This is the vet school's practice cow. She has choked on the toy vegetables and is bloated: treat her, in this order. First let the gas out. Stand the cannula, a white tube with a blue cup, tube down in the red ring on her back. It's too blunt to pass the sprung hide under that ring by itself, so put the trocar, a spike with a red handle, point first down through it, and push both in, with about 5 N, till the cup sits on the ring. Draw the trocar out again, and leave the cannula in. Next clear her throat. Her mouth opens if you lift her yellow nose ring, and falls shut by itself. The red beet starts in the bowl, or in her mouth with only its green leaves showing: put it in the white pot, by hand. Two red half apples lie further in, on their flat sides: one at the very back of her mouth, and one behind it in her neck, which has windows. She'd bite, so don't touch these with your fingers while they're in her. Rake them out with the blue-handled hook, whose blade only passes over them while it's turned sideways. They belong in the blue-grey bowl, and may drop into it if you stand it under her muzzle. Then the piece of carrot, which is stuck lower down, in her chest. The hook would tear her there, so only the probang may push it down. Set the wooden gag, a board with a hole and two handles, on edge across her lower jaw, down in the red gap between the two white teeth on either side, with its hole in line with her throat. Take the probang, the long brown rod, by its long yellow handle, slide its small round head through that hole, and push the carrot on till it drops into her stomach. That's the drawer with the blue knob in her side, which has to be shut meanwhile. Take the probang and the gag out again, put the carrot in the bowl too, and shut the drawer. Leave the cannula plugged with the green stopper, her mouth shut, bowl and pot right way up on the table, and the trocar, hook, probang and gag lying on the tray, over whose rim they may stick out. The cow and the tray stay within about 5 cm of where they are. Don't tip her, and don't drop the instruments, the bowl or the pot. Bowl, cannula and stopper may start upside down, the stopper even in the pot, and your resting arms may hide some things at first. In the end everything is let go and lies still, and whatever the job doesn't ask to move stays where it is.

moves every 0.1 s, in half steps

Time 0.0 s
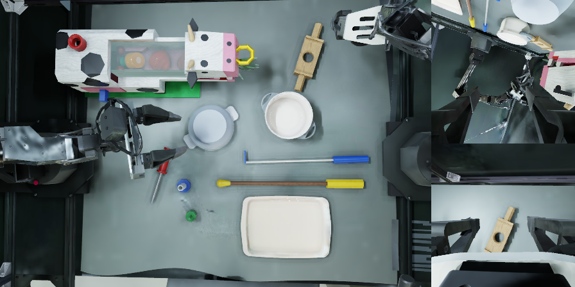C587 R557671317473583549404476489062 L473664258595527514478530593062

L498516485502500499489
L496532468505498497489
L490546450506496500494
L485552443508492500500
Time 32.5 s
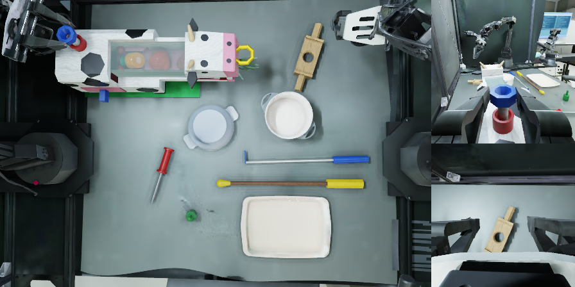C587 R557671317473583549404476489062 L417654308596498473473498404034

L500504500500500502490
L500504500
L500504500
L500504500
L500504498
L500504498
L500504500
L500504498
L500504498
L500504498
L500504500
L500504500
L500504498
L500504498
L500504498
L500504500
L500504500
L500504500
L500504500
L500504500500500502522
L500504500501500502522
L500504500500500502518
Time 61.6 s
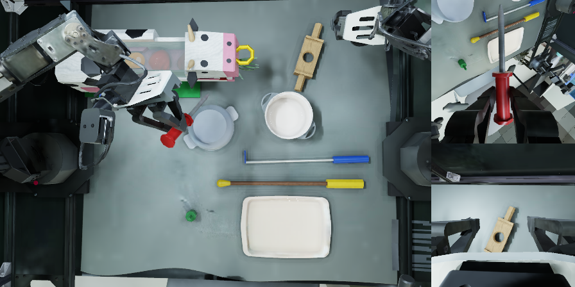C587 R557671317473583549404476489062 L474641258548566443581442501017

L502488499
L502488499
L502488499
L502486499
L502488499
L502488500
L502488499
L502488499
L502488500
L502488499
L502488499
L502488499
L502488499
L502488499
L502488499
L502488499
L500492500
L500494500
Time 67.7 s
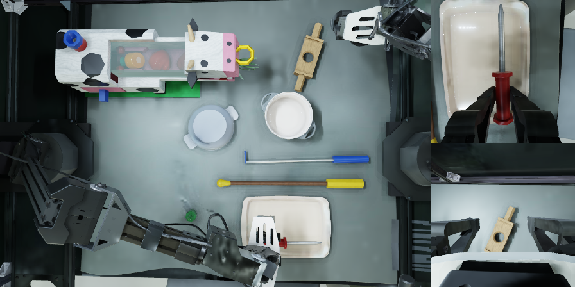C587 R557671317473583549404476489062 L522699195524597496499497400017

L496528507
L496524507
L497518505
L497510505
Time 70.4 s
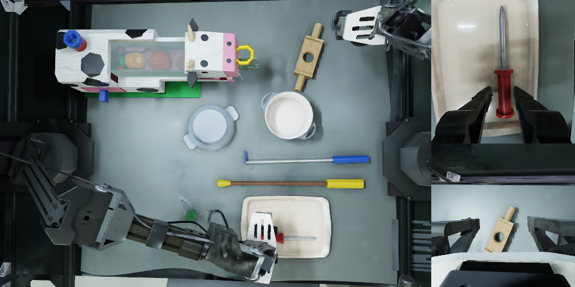C587 R557671317473583549404476489062 L522708195523597497498498400029

L503490505
L503490505
L503488505
L503488505
L503490505
L503488505
L503488505
L503488505
L503490505
L503488505
L503490505
L503490505
L503490505
L503490505
L503462503
L503432497499498496500
L500412498498498493529
L501400496498500493529
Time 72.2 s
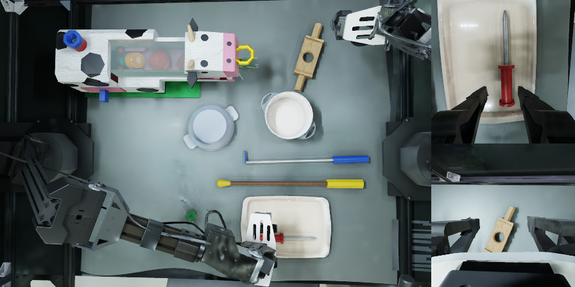C587 R557671317473583549404476489062 L520700196523597498499498400048

L486414515499494496517
L471430534501488496500
L458452551503482497500
L453472565503480497500
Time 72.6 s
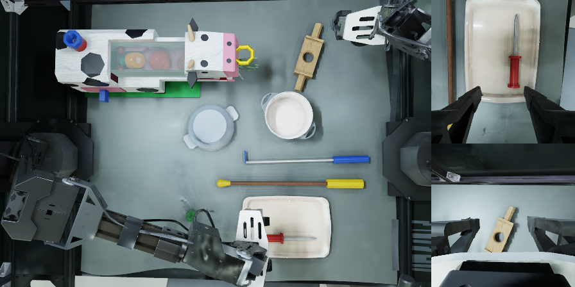C587 R557671317473583549404476489062 L515689202524597501505499400058

L451484566503480497500
L449490566503480497500
L447496565503482495500
L445500563503482495500
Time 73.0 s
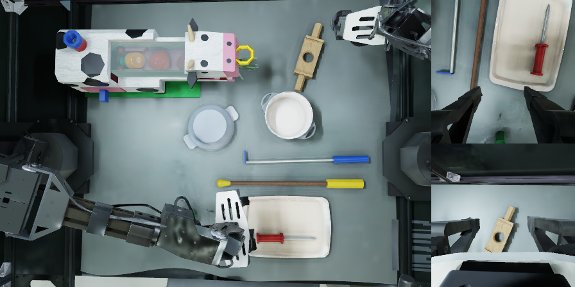C587 R557671317473583549404476489062 L505688214526596506517501401058

L465502543501488496500
L465506543500486498500
L457510549501484496500
L448508561503482495500
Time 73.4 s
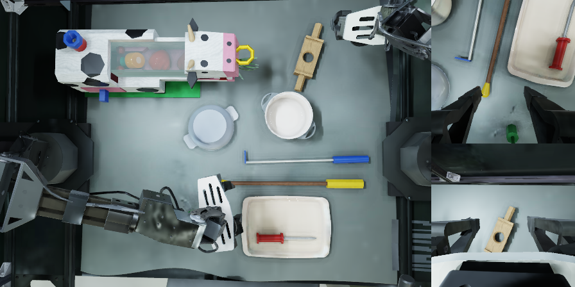C587 R557671317473583549404476489062 L498688222528596509526501403058

L465510543503488497500
L463512542502488499500
L455514547501486496500
L446514561501482496500
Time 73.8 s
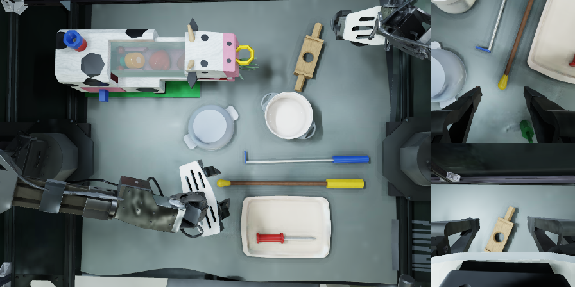C587 R557671317473583549404476489062 L490688231530595512534502406058

L464512545501488496500
L463516542502488499500
L455520547503486497500
L445522556503484497500
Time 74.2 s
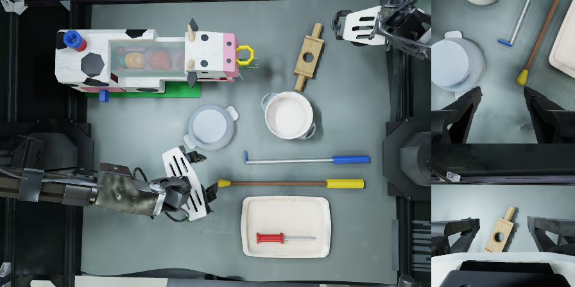C587 R557671317473583549404476489062 L483689239532593516541501409058

L463518542502488499500
L463522542500488498500
L453530546501486496500
L447534555503484497500
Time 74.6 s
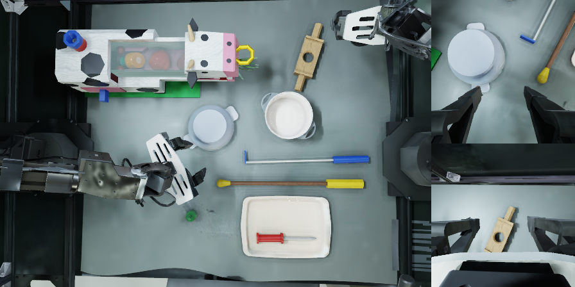C587 R557671317473583549404476489062 L475691248534592519549500413058

L452542552502486499500
L462546544502488499500
L469546533500490500500
L479536519
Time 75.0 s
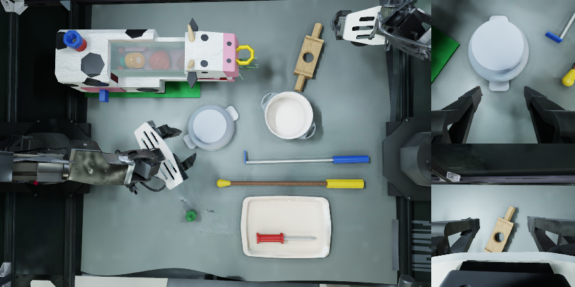C587 R557671317473583549404476489062 L469696255535591523555500416058

L487536511
L495538505
L495542503
L495542503500498506500
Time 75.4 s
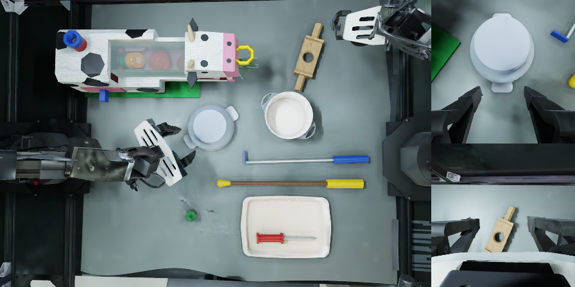C587 R557671317473583549404476489062 L469699256536590523556499417058

L493540504500498506500
L493538502500500506500
L496528501
L497516497499500504500
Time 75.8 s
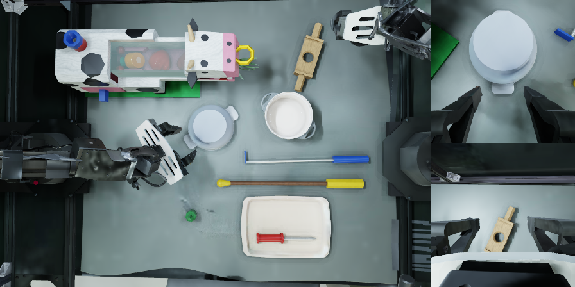C587 R557671317473583549404476489062 L469701257536590523556499417058

L497516497
L497514497
L496514499
L496516499
L496514499
L496516499
L496516499
L496516499
L494516499
L494516499
L494516499
L496514499
L496514499
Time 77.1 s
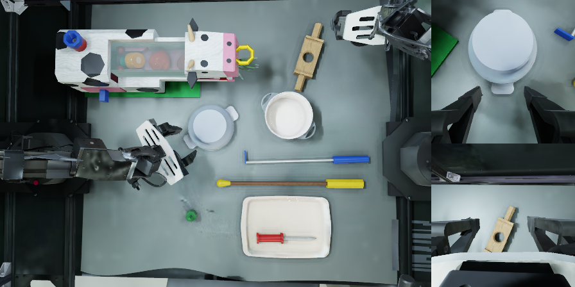C587 R557671317473583549404476489062 L469702257536590523556499417058

L496510499
L496510499
L496510499
L496510499
L496510499
L496510499
L496510499
L496510499
L496510499
L498506500
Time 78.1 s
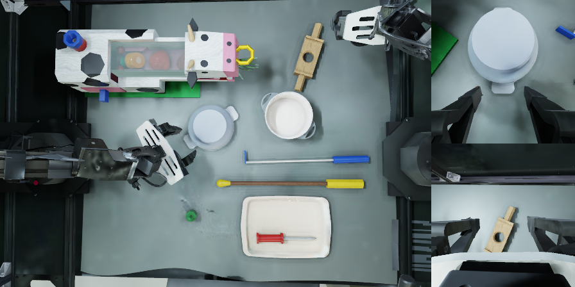C587 R557671317473583549404476489062 L469703257535591523556500417058

hold
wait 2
L501518502
L503528503
L503532505
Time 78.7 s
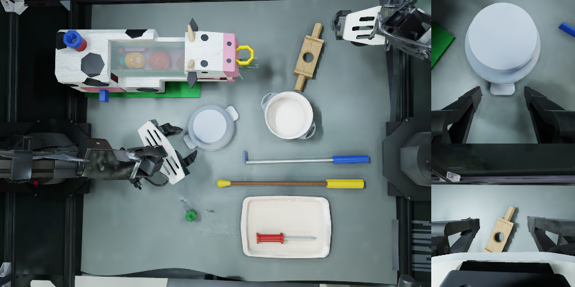C587 R557671317473583549404476489062 L469706257535591523556500417058

L503526505
L501522504
L501520504
L501518504
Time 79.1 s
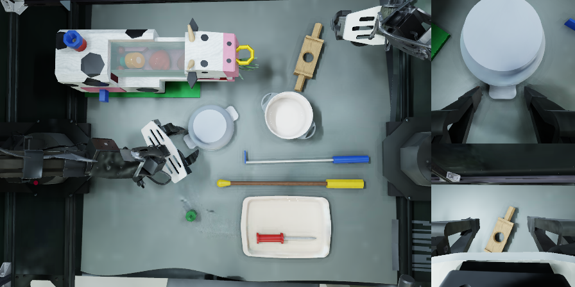C587 R557671317473583549404476489062 L470710257535591523556500417058

L501518504
L501514504
L499508504500498500460
L499506504500498502460
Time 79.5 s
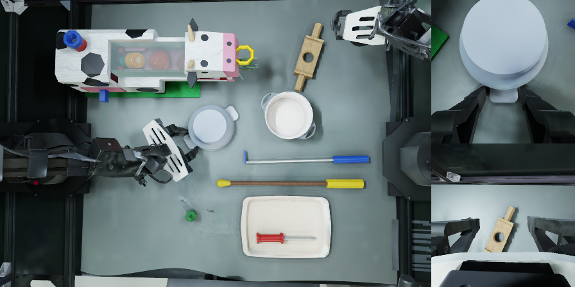C587 R557671317473583549404476489062 L470711258535591524555500417043

L498506500500498502460
L497506497498498501460
L497506497498498501460
L496506499500498502460
L499504496
L500502494498498500490
L501502494
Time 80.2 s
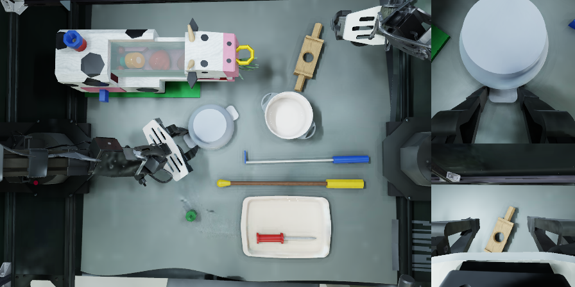C587 R557671317473583549404476489062 L470711258535591524556500417041

L501502496
L501502496
L499502496
L499502496
L499502496
L499502496
L499502496
L503476495
L507448496499500498490
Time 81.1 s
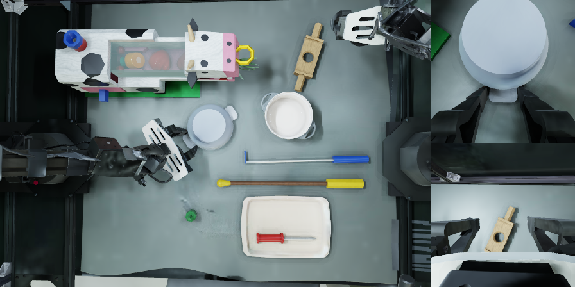C587 R557671317473583549404476489062 L469710258534591523556500417041

L511422497
L517404498500500494490
L514398487495498497490
L510394476490494500490
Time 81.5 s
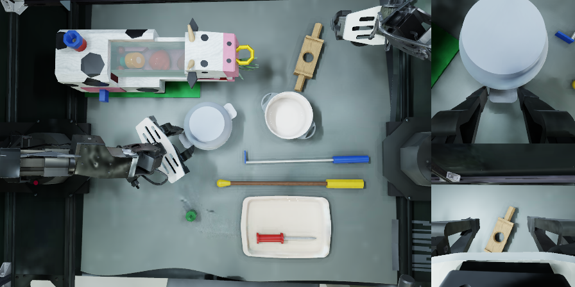C587 R557671317473583549404476489062 L469697257532592522557500418041

L502406457480490507490
L496416443472490512490
L490434434465490516490
L486442431463490517490
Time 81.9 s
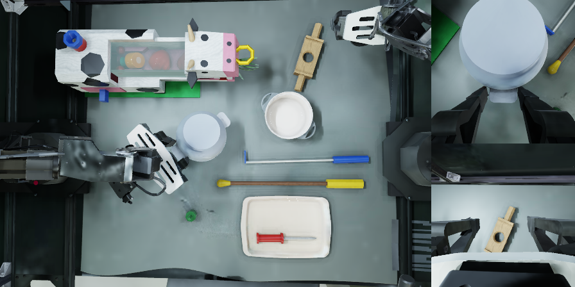C587 R557671317473583549404476489062 L466686249521597509562494422041

L486452431462488519490
L486456433462488519490
L486460431462490521490
L486462433462490521490
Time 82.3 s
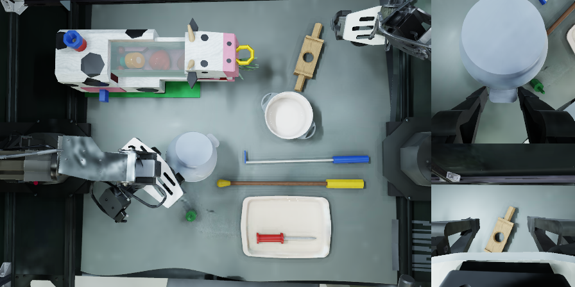C587 R557671317473583549404476489062 L462681237507599488569486429041

L486464433462490521490
L486464433462490521490
L486466433463490524490
L488464433463488524490
